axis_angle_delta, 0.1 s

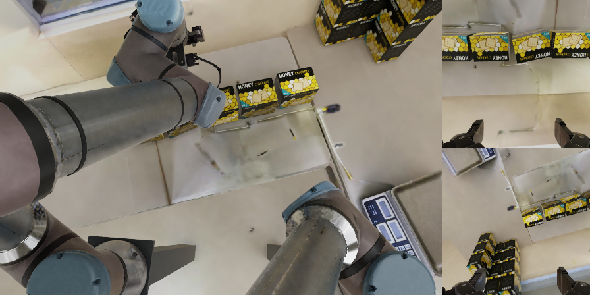R 366 -362 830, 49 -4 -87, 9 100 0, 88. L 580 142 480, 43 9 -90, -20 98 0, 88. Camera 76 -2 1160, 30 3 -95, 0 -100 -3

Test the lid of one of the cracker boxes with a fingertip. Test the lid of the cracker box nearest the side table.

left position: -1.2 -1.7 -11.4; rotation: 0.09 -0.12 0.99 4.0
